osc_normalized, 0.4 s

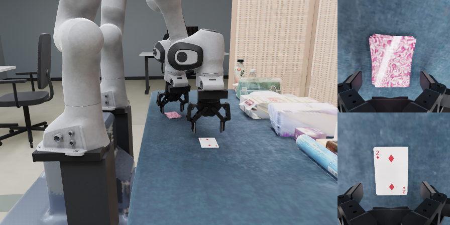R 402 -197 40, 0 0 -100, -100 -1 0, 85. L 283 132 19, -7 23 -97, -95 -31 0, 85. Camera 265 -1096 366, 0 96 -28, 100 -1 -1

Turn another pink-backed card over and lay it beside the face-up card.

[0.000, -0.001, -0.004, 0.000, 0.000, 0.000, -1.00, -0.003, -0.002, -0.001, 0.003, -0.002, 0.011, -0.18]
